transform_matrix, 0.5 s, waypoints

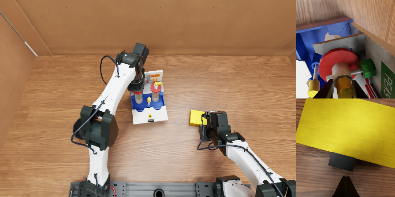R 262 -218 60, 46 3 -89, 8 -100 1, 0. L 435 104 177, 20 -4 -98, 98 -5 20, 21. Camera -18 47 923, 46 1 -89, 1 -100 -1
right matrix: 0.886 0.083 0.456 0.262 0.080 -0.996 0.028 -0.218 0.457 0.012 -0.889 0.060; gripper: 0.000
left matrix: 0.062 0.978 0.201 0.435 0.998 -0.055 -0.044 0.104 -0.032 0.203 -0.979 0.177; gripper: 0.021

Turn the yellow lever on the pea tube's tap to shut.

right matrix: 0.851 0.092 0.517 0.277 0.076 -0.996 0.052 -0.213 0.519 -0.005 -0.855 0.080
left matrix: 0.687 0.695 0.212 0.434 0.716 -0.698 -0.034 0.105 0.125 0.175 -0.977 0.183; gripper: 0.018
